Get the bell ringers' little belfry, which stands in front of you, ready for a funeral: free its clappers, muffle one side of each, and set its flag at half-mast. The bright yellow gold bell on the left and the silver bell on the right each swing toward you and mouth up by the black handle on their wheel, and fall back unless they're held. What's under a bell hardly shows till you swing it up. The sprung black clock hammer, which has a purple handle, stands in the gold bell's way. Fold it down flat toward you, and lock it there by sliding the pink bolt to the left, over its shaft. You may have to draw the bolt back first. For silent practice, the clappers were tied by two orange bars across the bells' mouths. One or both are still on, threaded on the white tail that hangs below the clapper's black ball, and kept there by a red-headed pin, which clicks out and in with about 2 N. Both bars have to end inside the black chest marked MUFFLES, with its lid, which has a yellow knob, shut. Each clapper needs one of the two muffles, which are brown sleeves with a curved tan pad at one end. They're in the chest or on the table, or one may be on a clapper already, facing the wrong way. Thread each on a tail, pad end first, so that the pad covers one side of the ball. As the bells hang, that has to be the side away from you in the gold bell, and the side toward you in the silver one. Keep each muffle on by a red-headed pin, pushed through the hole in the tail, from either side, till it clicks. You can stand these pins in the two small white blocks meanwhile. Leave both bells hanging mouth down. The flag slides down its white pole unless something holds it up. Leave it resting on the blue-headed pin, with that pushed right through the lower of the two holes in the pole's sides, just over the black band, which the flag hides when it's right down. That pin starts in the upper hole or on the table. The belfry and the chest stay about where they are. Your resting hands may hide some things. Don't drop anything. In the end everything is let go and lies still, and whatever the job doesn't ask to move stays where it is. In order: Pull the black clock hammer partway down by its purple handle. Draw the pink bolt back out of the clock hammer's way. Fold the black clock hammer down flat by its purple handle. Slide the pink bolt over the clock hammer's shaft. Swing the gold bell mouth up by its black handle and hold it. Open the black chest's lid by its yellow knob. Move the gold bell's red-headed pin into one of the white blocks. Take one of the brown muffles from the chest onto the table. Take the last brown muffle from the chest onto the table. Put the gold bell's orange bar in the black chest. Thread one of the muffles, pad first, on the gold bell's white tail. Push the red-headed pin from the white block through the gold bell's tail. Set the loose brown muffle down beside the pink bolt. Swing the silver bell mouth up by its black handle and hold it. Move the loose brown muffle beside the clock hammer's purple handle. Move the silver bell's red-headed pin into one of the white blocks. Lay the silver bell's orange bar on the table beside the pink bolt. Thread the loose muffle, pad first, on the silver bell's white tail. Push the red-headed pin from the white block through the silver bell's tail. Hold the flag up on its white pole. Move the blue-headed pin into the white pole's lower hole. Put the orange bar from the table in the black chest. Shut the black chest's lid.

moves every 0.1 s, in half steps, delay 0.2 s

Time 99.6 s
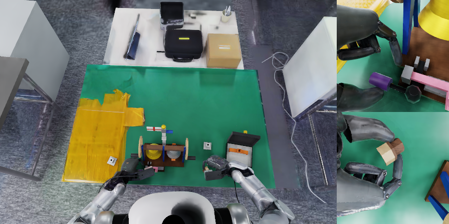C567 R551824302452583471450501587019e614768245 L462829306546589501480512403042e405777230

L501496504
hold
hold
hold
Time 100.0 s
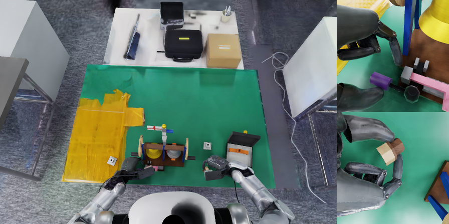C567 R551824302452583471450501587019e613768245 L463828307546589502480513403042e405776231

R501512502500502500490
R501526502499504498490
R499530498
R497528497
R497522500
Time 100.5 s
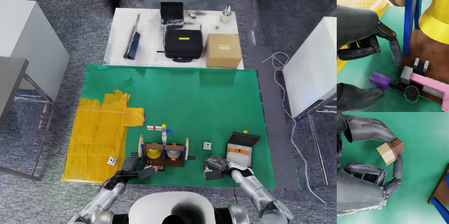C567 R551828303452583472452502588019e612769245 L463828307546589502480513403042e405776231

R497516500
R497508500
hold
hold
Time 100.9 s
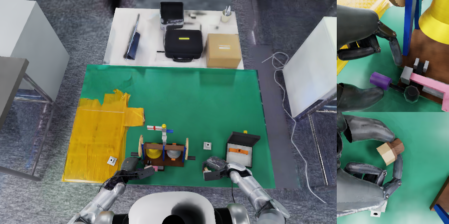C567 R551831303452583472452502588019e610770246 L463828307546589502480513403042e405776231

hold
R499500498500500500523
R500500500500500500523
R502500499500500500516
hold
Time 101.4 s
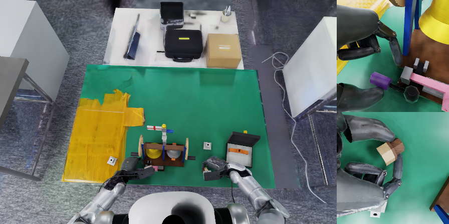C567 R551831303452583472452502588032e610770246 L463828307546589502480513403042e405777231

hold
hold
hold
hold
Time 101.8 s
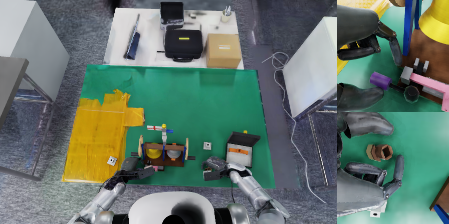C567 R551831303452583472452502588034e611770246 L463828307546589502480513403042e405777231

hold
R505484503
R511470506
R514462509504500489500
R512462508507498481500
R500470503518492460500
R489484499529490440500
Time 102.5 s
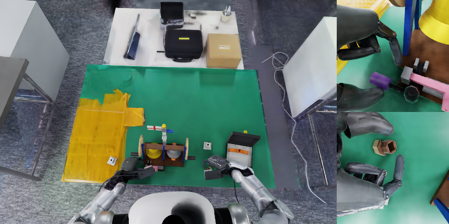C567 R552824304458586473451503587034e614768245 L463828307546589502480513403042e405777231

R478486493538492437500
R476488491544496438500
R470494481544496438500
R462498475543494440500
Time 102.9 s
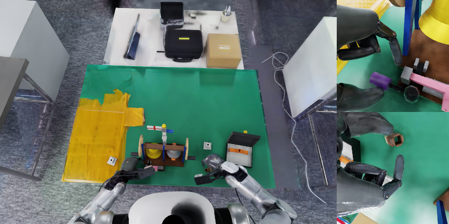C567 R551822303511599502450503587034e613768245 L463828307546589502480513403042e405777231

R466502477531494457500
R470504481520494472500
R486502493511498485500e471518483
R492500497e484512482
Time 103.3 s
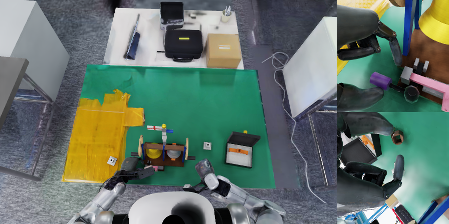C567 R546822300538590523448500586034e607772244 L463828307546589502480513403042e405777231

hold
hold
hold
hold
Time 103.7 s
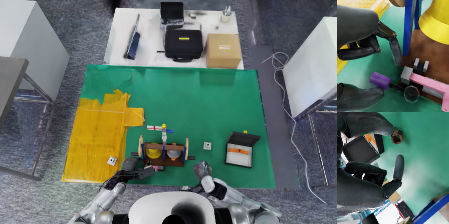C567 R545823299539589524448500585034e605774242 L463828307546589502480513403042e405776230

R510496505496508511500 L495492491
R522492510494514524500 L490486482
R539490517489526539500 L473476476500502503500
R547490520483534550500e514502443 L461468471497504505500
R543500521479532543500e496508450 L471462459505524517495
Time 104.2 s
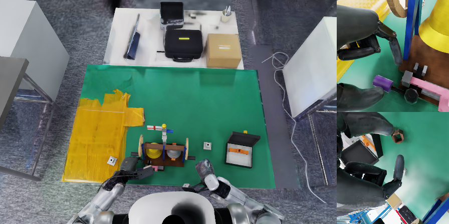C567 R548821301524596515457496590034e607773239 L461823306547588504480515403042e401775229

R530512513475526538500 L489464443511542530495
R514506509487514522500 L502476445510552539500
R510502505498504504500 L504482456510556542500
L505486469509558543500
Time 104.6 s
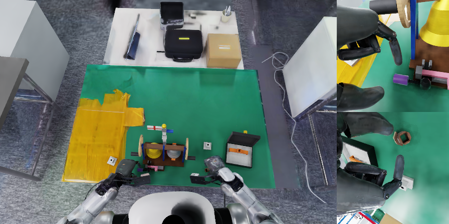C567 R554821305500600500474500597034e608774232 L459814296528596500449515415040e392770231

Re488506492 L503490476506556543500
Re485508489 L501494486504540531500
L501496492503526521500
L496504493501512513500
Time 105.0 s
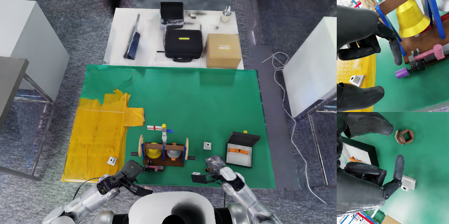C567 R555821305500600500474500597034e607774232 L461811293505600499423504437040e388767238

L495506494
L493508492
L493510492
L492510494
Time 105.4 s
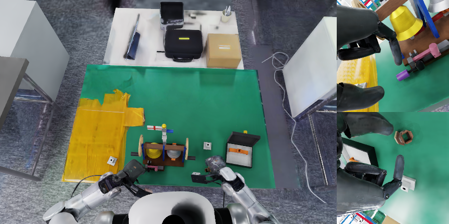C567 R555821305500600500474500597034e606775231 L461810293501600501419502441040e388766242

L492510494
L492510494
L492510494
L492510494
L495508494
L497506497
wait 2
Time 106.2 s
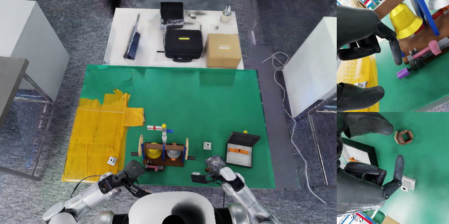C567 R555821305500600500474500597034e606775231 L460811292500600500419500441040e388766241

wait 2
R497514500
R497528500
R497536497498502501496
R499536498
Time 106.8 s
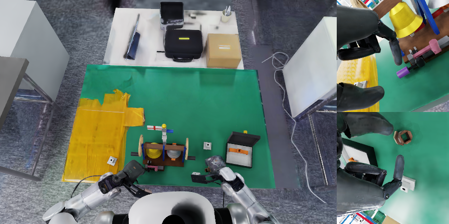C567 R554825305500600500474500597034e605775231 L460811292500600500419500441040e388766241

R497532497
R499526498
R500514500500500500493
R500506500500500500493
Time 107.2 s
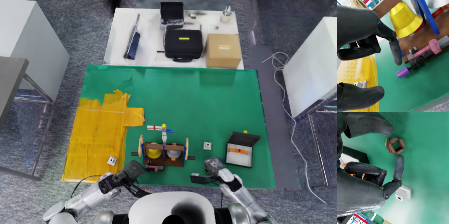C567 R554830305500600500475500597032e604776231 L460811292500600500419500441040e388766241

R497502500500500500473
R497502500500500500476
R500502500500500500485
R500502500500500497485
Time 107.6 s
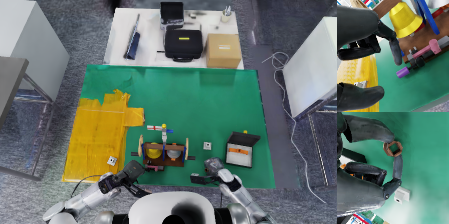C567 R554831305499600500475500597019e604776231 L460811292500600500419500441040e388766241

R500502500500500497485
hold
hold
hold
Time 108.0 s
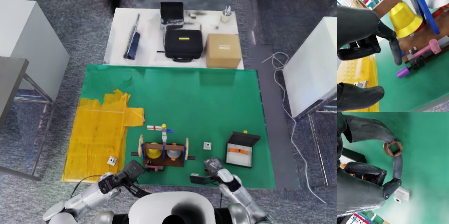C567 R554831305500600500475500597019e604776231 L460811292500600500419500441040e388766241

hold
R500482500
R500466500
R492436497498490507490
R484418490496478511490
R467398484496460517490
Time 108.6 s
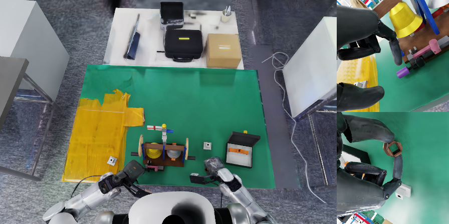C567 R553824303499600498472502596019e606775232 L460811292500600500419500441040e388766241

R450386477493446522490
R433388482500442521490
R419396486506442519490
R398420496510446518490
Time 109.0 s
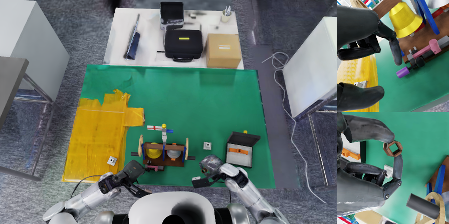C567 R540800298485598490436498577019e609771243 L460811292500600500419500441040e388766241

R383436512516450518490
R373472516518456511490
R370498519519460507490
R388544503516464497490
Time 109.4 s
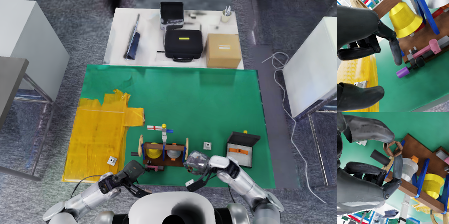C567 R520791299479598493417486553019e601770257 L460811292500600500419500441040e388766241

R410580494514468488490
R445610477510472478490e444494533
R469622471510476475490e452498518
R488598481507486481490
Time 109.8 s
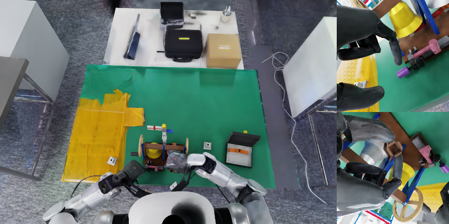C567 R501807298488599499405489531019e588769267 L460811292500600500419500441040e388766241

R492568485502492490490
R495532494
R498510494
hold
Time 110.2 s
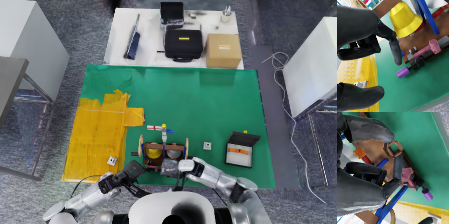C567 R500822295498600502403497524019e582769268 L460811292500600500419500441040e388766241

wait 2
R499512498
R499526498
R500534497
R500532497
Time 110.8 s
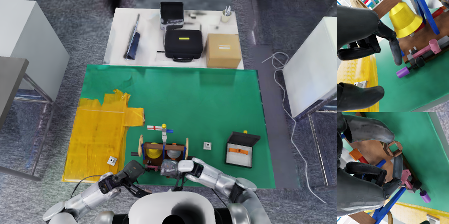C567 R500825295497600502403496523019e580770268 L460811292500600500419500441040e388766241

R500526497
R500520497
R499510498
hold
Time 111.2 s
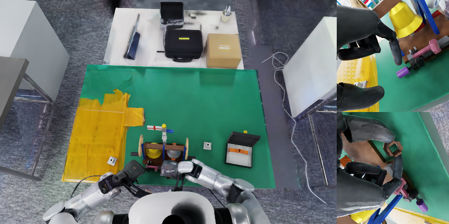C567 R500830295497600502403497524019e579770267 L460811292500600500419500441040e388766241

hold
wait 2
R500500500500500500522
R500500500500500500522
R500500500500500500514
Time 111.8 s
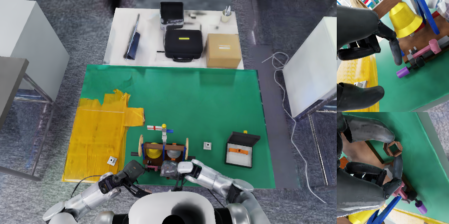C567 R499830295497600502403497523025e578770267 L460811292500600500419500441040e388766241

hold
hold
hold
hold
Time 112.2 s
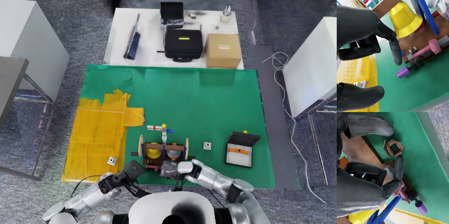C567 R499830295497600502403497523032e579770267 L460811292500600500419500441040e388766241

R502484499
R502466499
R505438509501502507500
R506420516502504511500
R508400530504510526508
R507382539503514540508
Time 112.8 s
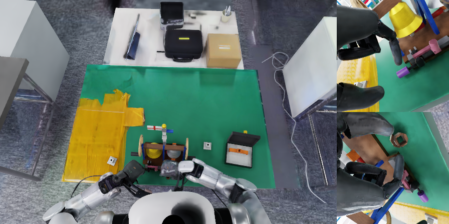C567 R500819295493600502403493524032e584770267 L460811292500600500419500441040e388766241

R526380541498520547505 L520486498498506494500
R537380539494524551500 L540474500495512488500
R565402531483534550500 L573454510493526480500
R581422522471540549500 L598442518490536474500
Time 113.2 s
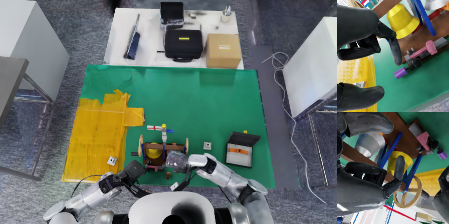C567 R503794302460592503415462536038e594769263 L464809291504600497417501445040e391766245

R591460513458542543500 L605484525494546484500
R589486507449542539500 L601532523497554497500
R580506507444540536500 L596564512509556511500
R572516506441538536500e527504434 L593576506522554516500
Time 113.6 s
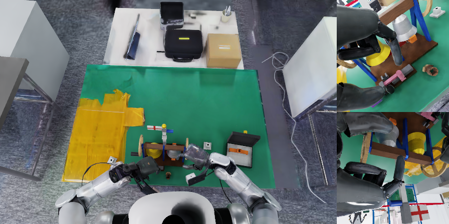C567 R519782306431572495446453570038e605771250 L484808293512598487404508474040e403766258

R566526514442538537500e515504441 L571562496520542514500
R561532518444536539500 L550540496516528510500
R558548524445538540500 L524518500508514503500e534508497
R555564526448540541500 L508502501e515512487
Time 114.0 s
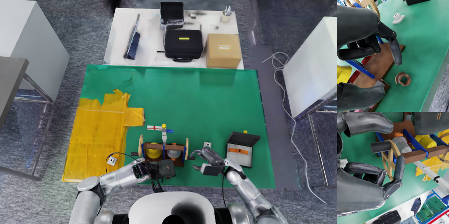C567 R533785309412546491479478595038e607773237 L499821293500600499400500505040e418765267

R544562520458534531500
R532552515470526524500
R516526510485512513500
R504508502495504504500
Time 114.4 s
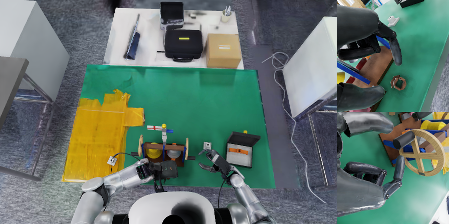C567 R542797314402521504505508600038e603776230 L500821293500600500400500507040e421766267

hold
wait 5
R484502500 L497516505500504500500
R467504502 L494530511500508500500
R457506503 L492536509501506502493
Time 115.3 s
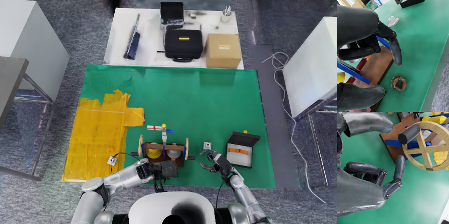C567 R541798314402521505507508599038e600777230 L500823294500600499400500509040e422766267

R457506503 L497532505501502502493
R463506500 L498530501
R469506501 L499528498
R483504502 L499516498500500500493
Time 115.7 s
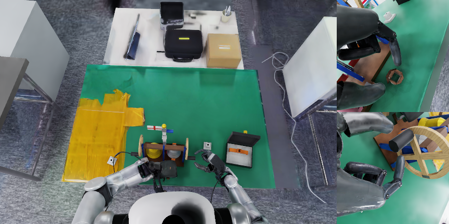C567 R533799314402520505507508599038e596779231 L499829295500600500401500511033e424766267

R493500501 L500508497500500500493
R500502500502500499460 L500504500500500500473
R500502500502500499460 L500502500500500500476
R499500498500500500484 L500500500500500500484
